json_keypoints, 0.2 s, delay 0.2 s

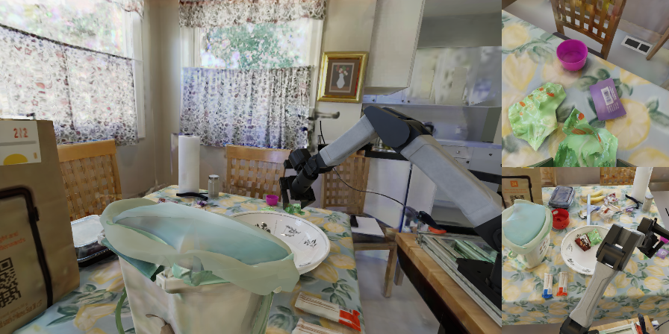R 383 -450 55, 27 -66 -70, -93 -38 0, 71. Camera 423 456 405, 14 -97 -22, -99 -16 5
{"arm": {"points": [351.0, -370.6, 139.1, 425.5, -433.1, 55.2, 340.8, -467.5, 55.4]}}

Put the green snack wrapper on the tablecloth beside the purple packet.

{"arm": {"points": [349.8, -369.4, 132.2, 424.1, -431.2, 46.9, 336.8, -466.1, 48.0]}}
